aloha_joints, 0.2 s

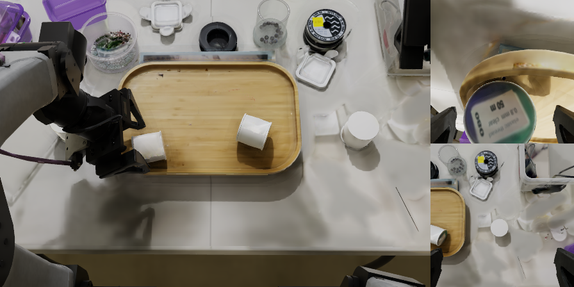R joints -13 74 92 -79 -6 -10, 275 -245 314, 50 -1 -86, -2 -100 0, 90. L joints 2 94 52 -51 30 -99, 251 124 60, -3 -50 -87, 98 17 -13, 77. Camera -2 2 704, 37 0 -93, 0 -100 0
[0.036, 1.645, 0.905, -0.886, 0.525, -1.728, 0.86, -0.225, 1.286, 1.603, -1.373, -0.102, -0.181, 1.00]

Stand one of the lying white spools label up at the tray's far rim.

[0.031, 1.652, 0.897, -0.875, 0.535, -1.737, 0.84, -0.225, 1.286, 1.603, -1.373, -0.102, -0.181, 1.00]
